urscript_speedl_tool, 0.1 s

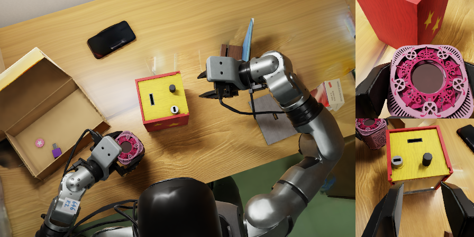R 57 747 219, -78 62 -5, -6 0 100, 36. L -119 840 96, 61 55 57, 69 -2 -72, 72. Camera 942, 0 98 19, 100 0 0

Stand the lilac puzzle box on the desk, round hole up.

speedl(in_tool([0.000, 0.000, 0.000, 0.00, 0.00, 0.00]), a=5) # right
rq_move(144) # right
speedl(in_tool([-0.023, 0.123, 0.066, -0.60, -0.02, 0.35]), a=5) # left
rq_move(157) # left
